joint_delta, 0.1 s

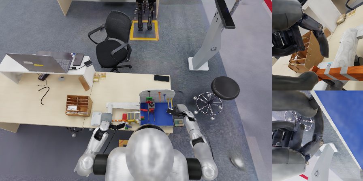R joints -32 -17 29 -40 45 3 -10, 491 -276 16, 3 25 -97, 100 3 4, 0, tips 39 137 86, 40 140 112, 15 109 55, -1 115 59, -24 114 57. L joints 3 22 -16 -124 -69 -52 24, 332 281 144, 11 27 -96, -99 4 -10, 30, tips 42 -120 93, 44 -146 128, 17 -105 64, 1 -110 63, -23 -110 63. Camera -19 39 1316, 47 3 -88, 4 -100 -1

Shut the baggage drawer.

R500500500500500501501500t500500500i500500500r500500500 L500500500500500500500498t500500500i500500500
